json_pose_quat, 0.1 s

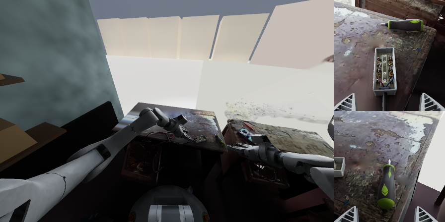R 437 -437 93, 73 15 -67, 21 -98 1, 67. L 516 -146 98, 19 -70 -69, -97 -26 -1, 74. Base. Camera 43 29 645, 82 -1 -57, 0 -100 2
{"right": {"position": [0.437, -0.437, 0.093], "rotation": [0.038, -0.908, -0.098, -0.406], "gripper": 0.067}, "left": {"position": [0.516, -0.146, 0.098], "rotation": [0.239, 0.728, -0.560, 0.316], "gripper": 0.074}, "base": [0.000, 0.000, 0.000]}

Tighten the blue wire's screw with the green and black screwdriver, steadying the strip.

{"right": {"position": [0.455, -0.430, 0.069], "rotation": [0.035, -0.893, -0.078, -0.442], "gripper": 0.066}, "left": {"position": [0.524, -0.160, 0.077], "rotation": [0.256, 0.720, -0.547, 0.341]}}
